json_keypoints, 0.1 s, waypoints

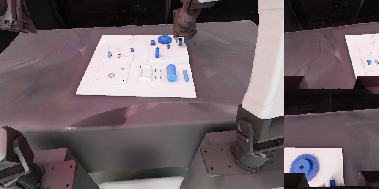R 484 -216 31, 69 -9 -72, -13 -99 0, 29. L 357 283 175, 78 -21 -59, -25 -97 1, 26. Camera -137 -2 393, 68 -5 -73, -10 -99 -3
{"right": {"points": [401.8, -205.1, 117.3, 487.2, -192.3, 30.5, 480.8, -240.4, 30.7]}, "left": {"points": [263.0, 308.1, 245.5, 350.8, 260.7, 175.0, 362.5, 305.5, 174.6]}}

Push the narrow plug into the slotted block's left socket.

{"right": {"points": [401.5, -205.1, 117.1, 485.3, -206.4, 30.6, 482.7, -226.3, 30.7]}, "left": {"points": [263.2, 307.0, 246.1, 350.7, 259.9, 174.9, 362.3, 304.8, 174.6]}}
